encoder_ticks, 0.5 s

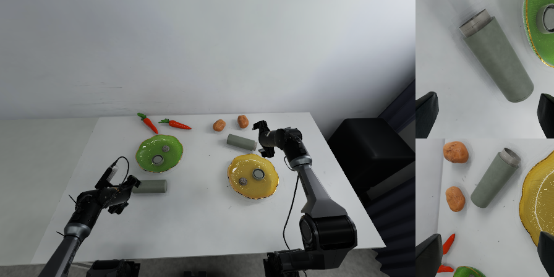R joints 3 88 -82 6 49 75, 417 -257 250, 62 10 -78, -74 -24 -63, 86. L joints 1 62 -41 -12 45 -47, 253 267 142, 47 -12 -88, 69 -57 45, 88. Camera -69 -17 854, 64 -3 -77, -5 -100 0
2082,3047,1120,2113,2607,2900,86,2064,2750,1587,1910,2559,1512,88

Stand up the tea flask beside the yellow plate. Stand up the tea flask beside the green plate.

2076,3250,930,2124,2684,3057,85,2084,2892,1492,1863,2614,1403,86
